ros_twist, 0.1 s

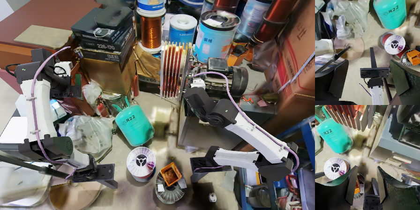R 206 -194 762, 79 7 -61, 11 -99 3, 41. L 272 350 801, 45 -2 -89, -3 -100 1, 87. Camera -195 -12 1396, 55 -4 -83, -7 -100 0

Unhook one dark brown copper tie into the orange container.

right_twist: {linear: {x: 0.021, y: 0.142, z: -0.010}, angular: {x: 0.01, y: -0.55, z: 0.05}}
right_gripper: {position: 0.040}
left_twist: {linear: {x: 0.000, y: 0.000, z: 0.000}, angular: {x: 0.00, y: 0.00, z: 0.00}}
left_gripper: {position: 0.087}
